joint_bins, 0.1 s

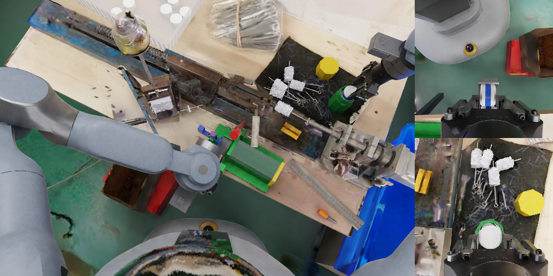R joints -132 -55 42 66 73 1 -42, 536 -391 118, 5 16 -99, 96 -29 0, 41. L joints -13 -65 86 -115 39 -13 67, 253 19 51, 4 -2 -100, 45 89 0, 27. Camera 116 -6 1044, 27 2 -96, 7 -100 0

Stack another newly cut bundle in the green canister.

128 128 128 128 129 127 128 138 128 128 128 128 127 128 128 40
